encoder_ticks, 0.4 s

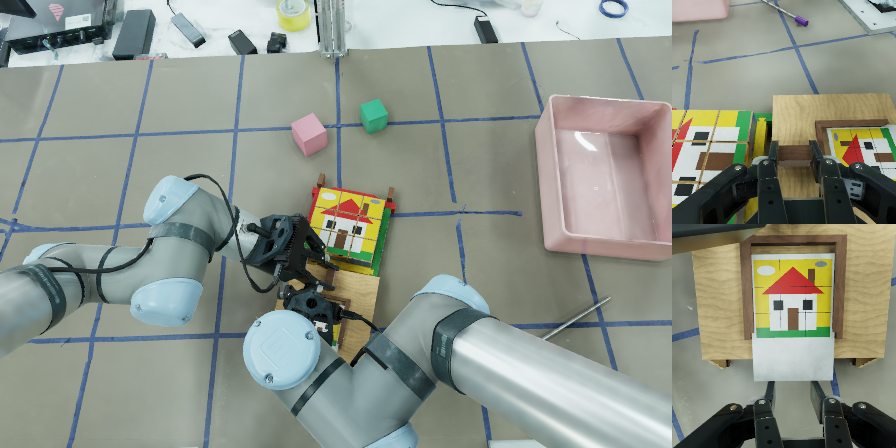R joints 135 -80 122 -134 -90 58, 233 53 70, -1 1 -100, -23 -97 0, 39. L joints -95 -105 -127 -46 46 102, 395 17 86, -16 -68 -71, -97 23 -1, 33. Camera 177 -20 801, 41 3 -91, -2 -100 -4
3584,1143,3440,529,1022,2709,39,962,854,607,1525,2573,3205,33

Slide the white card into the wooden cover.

3577,1146,3437,529,1022,2702,40,962,854,607,1525,2573,3205,0
